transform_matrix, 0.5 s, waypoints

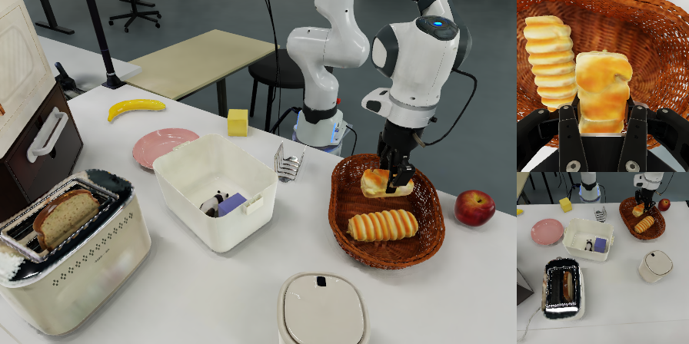R 357 352 95, 0 0 -100, -78 -63 0, 50. Camera 1011 460 626, -62 -44 -65, -58 81 0
matrix: 0.627 -0.779 -0.003 0.357 -0.779 -0.627 0.000 0.352 -0.002 0.002 -1.000 0.095; gripper: 0.050

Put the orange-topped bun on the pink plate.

matrix: 0.628 -0.778 -0.005 0.360 -0.778 -0.628 0.000 0.342 -0.003 0.004 -1.000 0.157; gripper: 0.049
